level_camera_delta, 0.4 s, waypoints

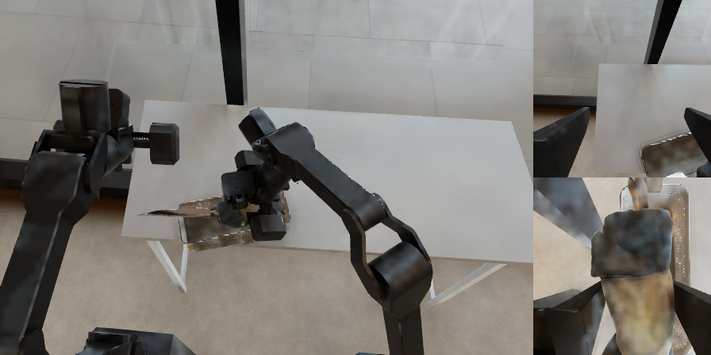R -30 786 358, -38 92 -10, -22 1 97, 49. L -220 598 420, 4 67 74, 100 0 -6, 86. Camera 919, 1 87 49, 100 -1 0

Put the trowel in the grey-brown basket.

R481533528500501500459 L500500500500500500500
